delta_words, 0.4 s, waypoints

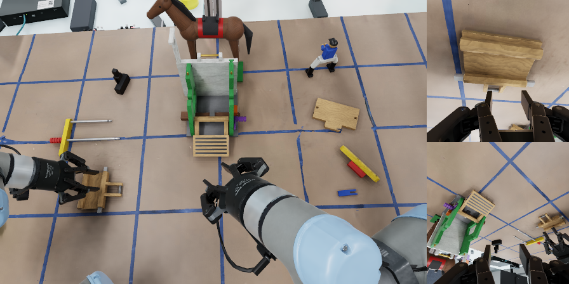R -19 522 156, -42 75 52, -73 7 -68, 43. L -373 730 211, 51 85 11, -19 -2 98, 43. Camera 791, -5 91 40, 100 5 0

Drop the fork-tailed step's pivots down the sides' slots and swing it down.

R right 0 open 1 L right 16 up 2 near 15 tipnear 1 cw 10 tipleft 1 open 1
